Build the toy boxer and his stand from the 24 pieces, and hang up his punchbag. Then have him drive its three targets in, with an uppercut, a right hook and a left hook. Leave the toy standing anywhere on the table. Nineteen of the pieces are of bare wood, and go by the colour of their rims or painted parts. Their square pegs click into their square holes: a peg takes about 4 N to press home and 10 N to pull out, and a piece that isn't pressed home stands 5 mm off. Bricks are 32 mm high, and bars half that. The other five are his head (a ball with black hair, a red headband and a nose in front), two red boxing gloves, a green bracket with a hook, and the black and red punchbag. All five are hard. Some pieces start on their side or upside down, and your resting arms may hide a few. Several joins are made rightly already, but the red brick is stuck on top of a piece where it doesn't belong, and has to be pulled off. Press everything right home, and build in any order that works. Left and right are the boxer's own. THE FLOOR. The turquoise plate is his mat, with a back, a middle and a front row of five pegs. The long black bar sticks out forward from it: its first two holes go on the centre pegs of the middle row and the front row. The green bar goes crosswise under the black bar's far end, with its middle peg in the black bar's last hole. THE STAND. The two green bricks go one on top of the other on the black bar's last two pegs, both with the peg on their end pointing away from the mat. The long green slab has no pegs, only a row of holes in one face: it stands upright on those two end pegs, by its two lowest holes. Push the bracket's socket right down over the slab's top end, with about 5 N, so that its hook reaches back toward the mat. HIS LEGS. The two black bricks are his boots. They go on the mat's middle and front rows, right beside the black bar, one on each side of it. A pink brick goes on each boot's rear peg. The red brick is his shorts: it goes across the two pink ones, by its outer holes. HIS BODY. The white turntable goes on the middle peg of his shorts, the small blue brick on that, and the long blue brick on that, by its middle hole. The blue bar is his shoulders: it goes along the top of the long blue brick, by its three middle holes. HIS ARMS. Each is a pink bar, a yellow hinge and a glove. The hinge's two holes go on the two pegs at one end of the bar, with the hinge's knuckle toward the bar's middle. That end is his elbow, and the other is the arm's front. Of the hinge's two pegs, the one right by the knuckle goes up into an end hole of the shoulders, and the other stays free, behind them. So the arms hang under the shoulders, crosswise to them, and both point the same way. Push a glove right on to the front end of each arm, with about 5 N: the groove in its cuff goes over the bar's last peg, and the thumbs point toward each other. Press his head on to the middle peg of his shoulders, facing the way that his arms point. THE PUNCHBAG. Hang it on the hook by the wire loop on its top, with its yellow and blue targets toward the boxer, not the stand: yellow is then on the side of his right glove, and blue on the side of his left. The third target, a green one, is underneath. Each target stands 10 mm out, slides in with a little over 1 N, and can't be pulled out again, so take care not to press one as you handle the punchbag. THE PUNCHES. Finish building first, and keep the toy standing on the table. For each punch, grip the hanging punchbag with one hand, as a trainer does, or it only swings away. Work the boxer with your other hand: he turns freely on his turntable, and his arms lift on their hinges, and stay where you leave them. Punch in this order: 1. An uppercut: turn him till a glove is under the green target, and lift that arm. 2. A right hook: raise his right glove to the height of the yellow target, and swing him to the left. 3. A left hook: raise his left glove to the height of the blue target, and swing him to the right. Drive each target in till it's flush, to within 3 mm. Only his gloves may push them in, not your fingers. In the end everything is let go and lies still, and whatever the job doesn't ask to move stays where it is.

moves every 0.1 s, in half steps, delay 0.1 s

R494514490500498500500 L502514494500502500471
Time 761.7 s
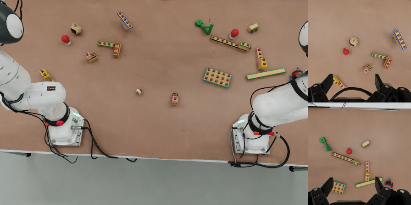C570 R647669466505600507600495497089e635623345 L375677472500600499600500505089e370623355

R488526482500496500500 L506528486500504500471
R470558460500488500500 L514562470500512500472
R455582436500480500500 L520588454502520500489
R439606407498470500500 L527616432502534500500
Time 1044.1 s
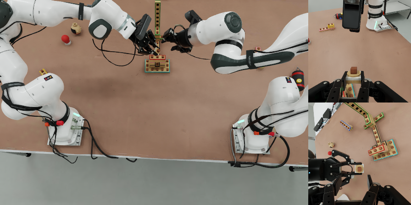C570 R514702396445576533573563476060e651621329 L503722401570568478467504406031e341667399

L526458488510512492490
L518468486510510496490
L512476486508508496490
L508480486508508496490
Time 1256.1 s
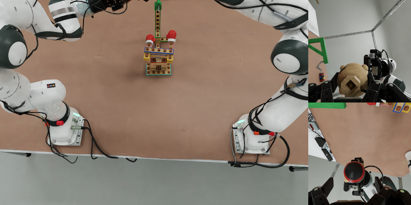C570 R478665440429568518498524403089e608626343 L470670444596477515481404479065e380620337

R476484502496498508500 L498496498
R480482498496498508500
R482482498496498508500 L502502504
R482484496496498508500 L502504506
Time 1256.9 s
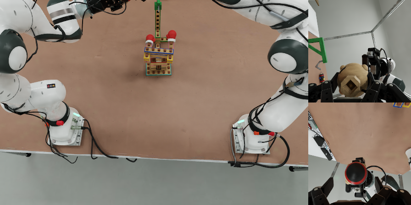C570 R475664440428567517497522403089e607627344 L469669443596477516481404479065e381620333

R496498504 L502502506
L502502506
L502500504
L502498504
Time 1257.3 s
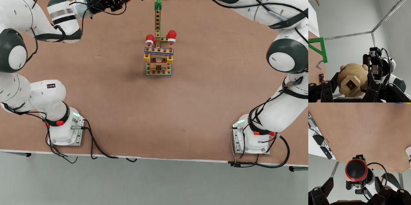C570 R474663441427566517497522402089e606628345 L469670443596477516481404479065e380620334

L502496504
R502498496 L502496502
R502500496 L502496502
R502500496
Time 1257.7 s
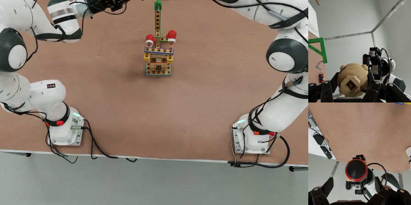C570 R474663441427566517497522403089e606628345 L469670443596477516481404479065e380620335

hold
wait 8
R498506500
R494510502496500500500
R482522504
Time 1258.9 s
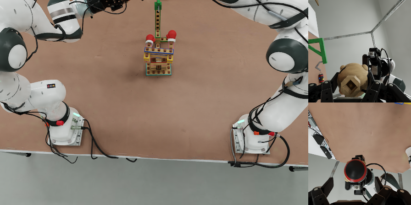C570 R474663441427566517498522402089e606628345 L469669443596477516480404479065e380620335

R470532510
R460540514
R450542519
R446536521
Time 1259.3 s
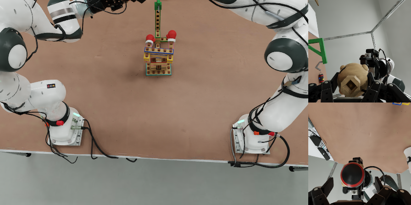C570 R473668440427567514499520402089e605629346 L469669443596477516480404479065e380620335

R446530523
R452522520502502504495
R460514520502502504495
R470506518502504504495
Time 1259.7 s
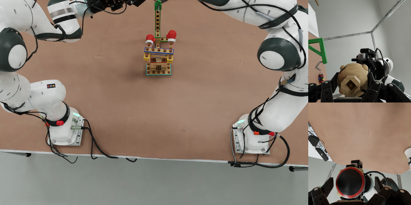C570 R468672441427567514499519402089e602631349 L469669443596477516480404479065e380620335

R476500516
R480498512
R482498510
R482498510
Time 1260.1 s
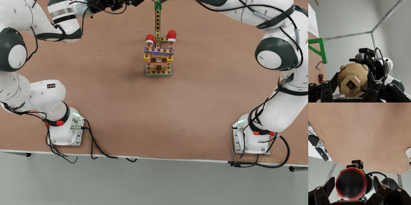C570 R466673442427567514499519402084e600632350 L469669443596477516480404479065e380620335

R484500510
R484500510
R488502508
R494502506500502500460
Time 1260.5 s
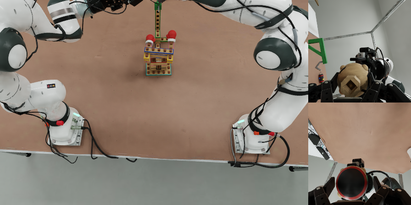C570 R465673442426566515498521402084e599633350 L469669443596477516480404479065e380620335

R500500504500502500460
R504498502500500498460
R504498500500500498460
R504498498500500498460
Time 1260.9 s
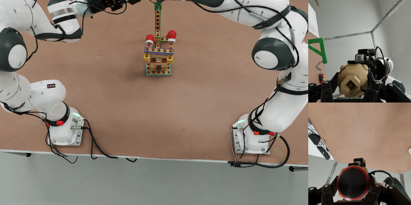C570 R464673443426565516497520402066e599634351 L469670443596477516481404479065e380620335

R504498498500500498460
R504498498500500498460
R504498498
R504498498
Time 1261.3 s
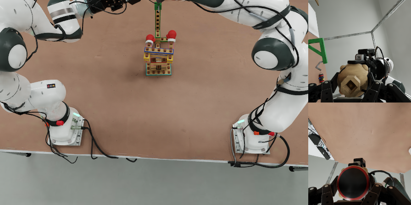C570 R464673443426565516497520402066e599634351 L469670443596477516481404479065e380620335

R504498498
R504498498
hold
hold
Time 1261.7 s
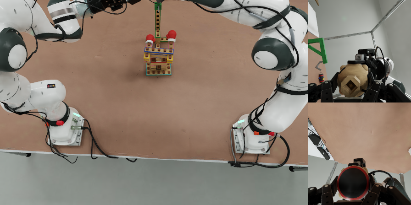C570 R464673443426566516497520402066e598634351 L469670443596477516481404479065e380620335

hold
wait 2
L500500500500500500524
L500500500500500500524
L500500500500500500524
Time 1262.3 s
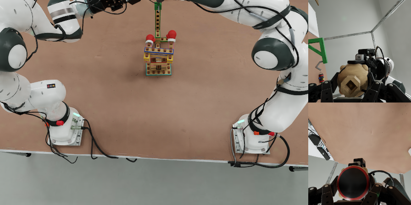C570 R464673443426566516497520402066e599634351 L470670443596477516481404479069e380620335

L500500500500500500516
R502504498
R502508498
R502508500
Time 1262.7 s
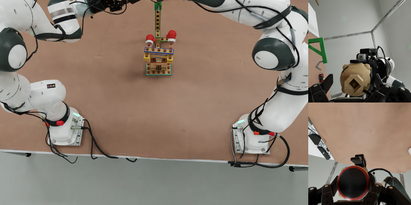C570 R464672443426566516497521402066e599634351 L470670443596477516481404479089e380620335

R502508500
R502508500
R502508500
R500504500
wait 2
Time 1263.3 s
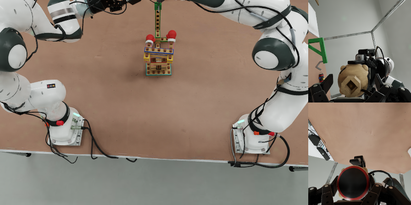C570 R464673443427566515498520402066e599634351 L470670443596477516481404479089e380620335

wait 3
L494502500
L488502498
L466508496
L444514491
R512510494502498496490 L396524481502502502500
R522522484504498490490 L358530471504502504500
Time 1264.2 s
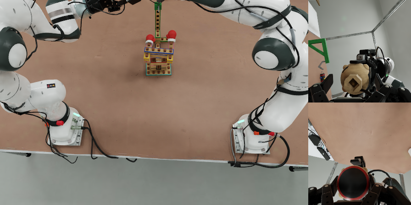C570 R464673443427566516497520402066e599633350 L466671443596478515482404479089e380620335

R550548465510494472490 L398556455510508516500
R573568449516492454490 L455574440516512528500
R589578433517488438490 L511598422522522538500
R597580425517486426490 L535612412524528542500
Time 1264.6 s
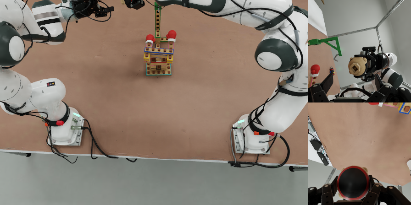C570 R470680440437576519504527404066e600632348 L452681439599487510490404475089e378620336

R597576427515482420490 L533624414526532544500
R593572433515482418490 L527628420526534540500
R587570443513480418490 L521632422524540536500
R579568449511480418490 L521636426522544532500
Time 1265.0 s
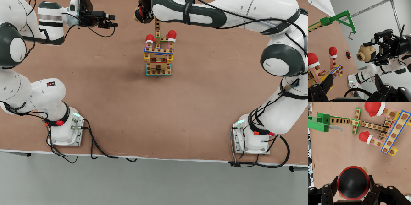C570 R485693430471593522527530408066e601630343 L456700426599510492506408462089e378620337

R574570455509480418490 L525638428520546524500
R564576459507480416490 L529640430518546518500
R558596463505480418490 L529618442512538510500
R554610463501478418490 L528596454506528506500
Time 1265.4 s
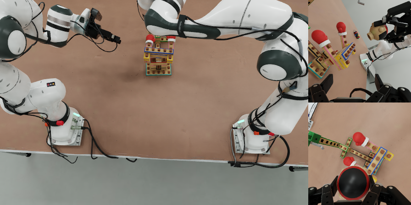C570 R498702421506597525545520413066e597631341 L458719414593526475511414450089e377621344

R538608476499482436490 L522566470502518502500
R522596488498486454490 L516544480502512500500
R506566502498490474490 L512526488502508500500
R502540508498494484490 L508516492
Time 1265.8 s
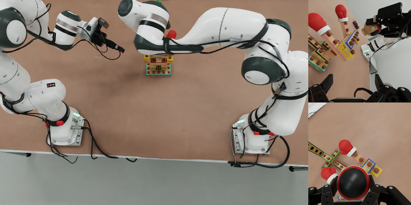C570 R506718415537589528556503417066e587637341 L460731408589529465507416447089e375623355

R498518508498496492490 L508508494
R494506506498496494490 L508504496
R492502504498496496490 L508502496
R492502504498496496490 L506502496
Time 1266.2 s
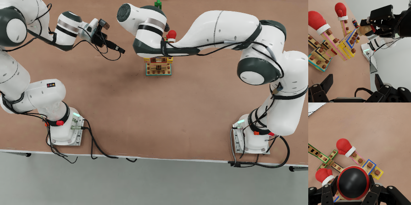C570 R507724415540587528557500418066e585640342 L461733408589529464506416446089e374624357

R492502504498496496490 L506504496
R492502504498496496490 L506504496
R492502502498496496490 L504502498
R492502502
R494504500
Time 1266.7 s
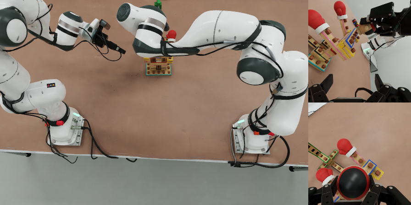C570 R507723416541587528558500418066e585640342 L461733407588530463505416446089e375624357

R496504500
hold
hold
hold
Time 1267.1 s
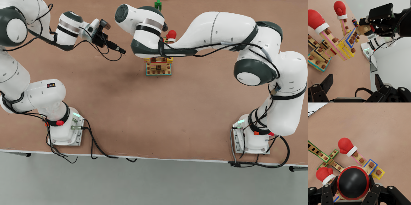C570 R506724416542586529558499419066e583641343 L461733407588529463505416446089e374624357

hold
hold
R502500496
R502500496
R502500496
R502500496
R502500496
R502500496
R502500496
R502500496
R502500496
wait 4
R502498498500498500490
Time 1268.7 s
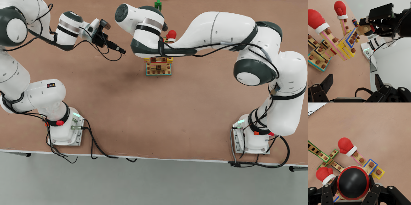C570 R506724416542586528558499419066e583641343 L461733407588529463505416446089e374624357

R504500498500496502490
R504500496498492502490
R502502496498490504490
R500504496498490504490
R498506498498492504490
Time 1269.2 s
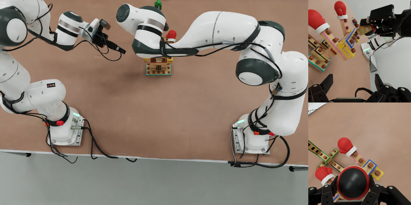C570 R507724415541587528560498420066e584640342 L461733407588529463506416446089e374624357

R498506498500494504490
R496506500
R496506502
R496504504
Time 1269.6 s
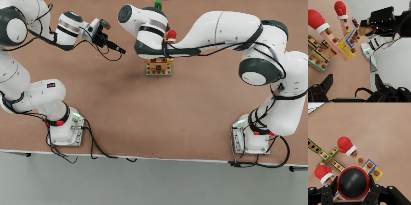C570 R507724415539587529562498421066e586639341 L461733407588529463506416446089e374624357

R494504504
R494504504
R496502504
R498502504
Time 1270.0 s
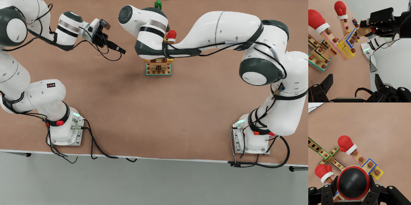C570 R507725414538588529562499422066e586638341 L461733407588529463506416446089e374624357

R500502504
R500502504
hold
R500502502
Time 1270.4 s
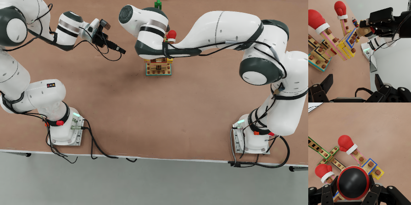C570 R507725415538588529563499422066e586638342 L461733407588529463506416446089e374624357

hold
R500502502
R500502504
R500502504
R500502504
R500504502
R500504502
R500504500
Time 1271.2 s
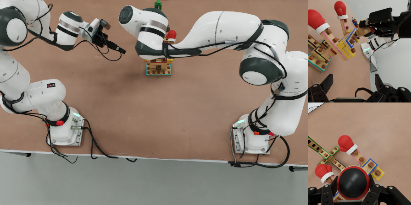C570 R507726415538588529563499422066e586638342 L461733407588529463506416446089e374624357

R498504500
hold
R498504500
R498504500
R498504500
R498504500
R498504502
R498504502
R498504502
R498504502
R498504500
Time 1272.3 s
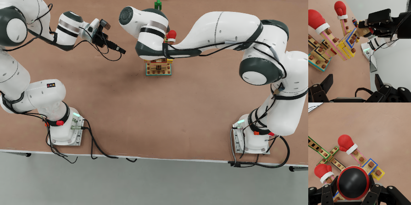C570 R507726415538588530563499422066e586638342 L461733407588529463506416446089e374624357

R500504500
R500502502
R500502502
R500504500
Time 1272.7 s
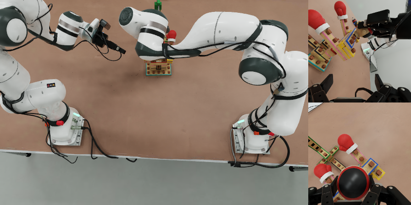C570 R507727415538588529563499422066e586639342 L461733407588529463505416446089e374624357

R500504500
R500506500
R500508500
R500508500
R500506500
R498504500
hold
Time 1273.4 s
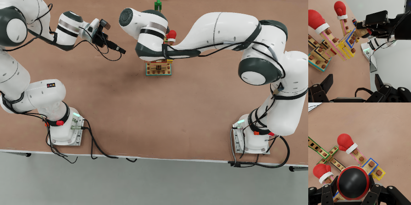C570 R507728415538588530563499422066e585639342 L461733407588529463505416446089e374624357

hold
R500514500
R500524498498500498490
R502534498
R502540496498502494490
R502542496498502494490
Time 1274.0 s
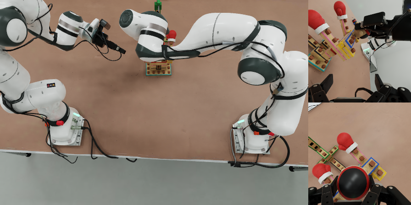C570 R507730415538587530563499422066e585639342 L461733407588529463505416446089e374624357

R504552494498502494490
R504552494498502494490
R504552496498502494490
R504552496498502494490
R504552496498502494490
R504552496498502494490
R504552496498502494490
R504552496496502494490
R504552496496502494490
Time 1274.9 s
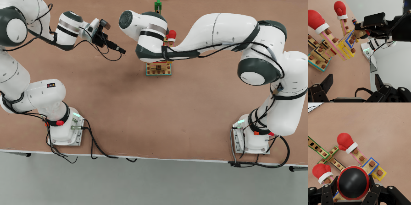C570 R507730415539587531563499422066e585639342 L461733407588529463505416446089e374624357

R504552496496502494490
R504552496496502494490
R502526498498502498490
R500500500500500500490
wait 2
R500500500500500500523
R500500500500500500523
R500500500500500500523
R500500500500500500518
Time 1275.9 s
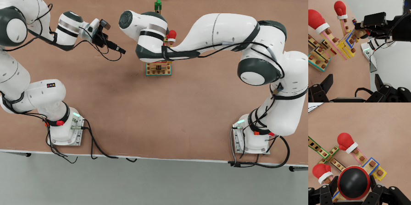C570 R507730415538587531563499423078e585639342 L461733407588529463505416446089e374624357

R502500500500500500505
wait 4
R502498496
R502498496
R502498496
hold
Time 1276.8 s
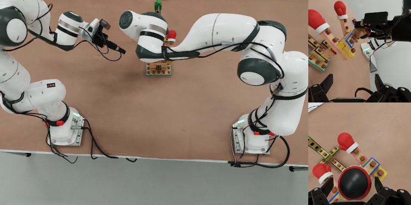C570 R507730415538587531563500423089e585639342 L461733407588529463505416446089e374624357

hold
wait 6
R498492496
R494486494
R484464486
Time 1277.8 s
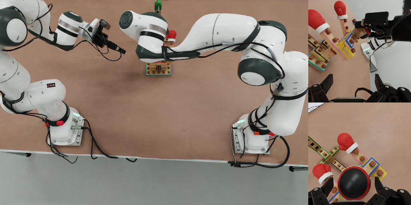C570 R507729415538587531563500423089e585639341 L461733407588529463505416446089e374624357

R474444478
R486402472496500498500
R500370470494500500500
R560382491488496502500
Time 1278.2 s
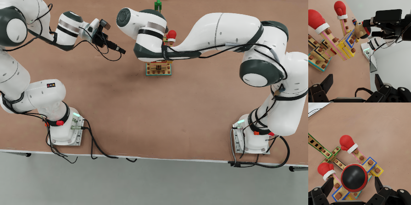C570 R505721413538587532563501423089e587637340 L461733407588529463505416446089e374624357

R612406513484492504500
R660444530478490504500
R690476536476490506500
R698500530474486510500
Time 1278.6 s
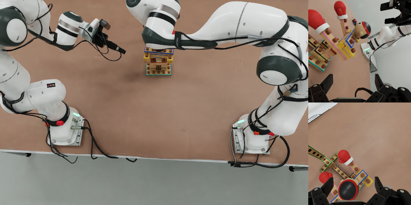C570 R519706416536589528565498424089e598630337 L461733407588529463505416446089e374624357

R696512520474484512500
R688524516472482514500
R680528516472482516500
R666538538472480518500
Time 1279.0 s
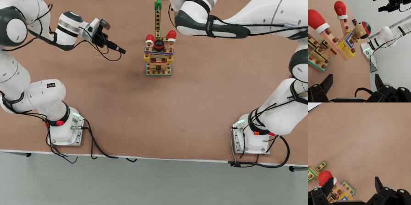C570 R545706422532593520569492428089e616622333 L461733407588529463505416446089e374624357

R655546560472478520500
R647552573472478520500
R645554577472478520500
R645552573474478518500
